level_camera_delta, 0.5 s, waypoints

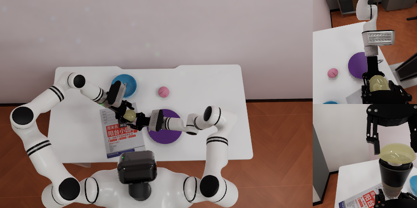R -115 1214 315, -87 46 18, 21 1 98, 35. L -114 1092 313, 51 85 -14, -28 1 -96, 56. Camera 1392, 1 95 32, 100 -1 0

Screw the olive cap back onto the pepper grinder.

R502498497498537498465 L497500500501456500459
